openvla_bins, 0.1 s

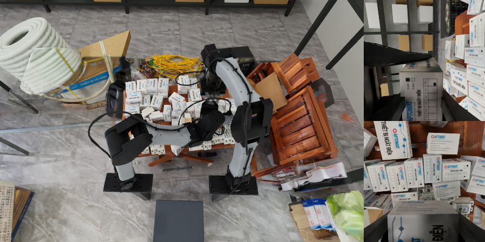R 128 -118 850, 1 37 93, 100 -6 2, 57. L 125 -82 821, 21 -73 65, -1 66 75, 31. Camera 869, 0 -48 -88

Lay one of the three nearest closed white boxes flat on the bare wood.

128 128 128 128 129 128 122 128 128 128 128 128 128 72
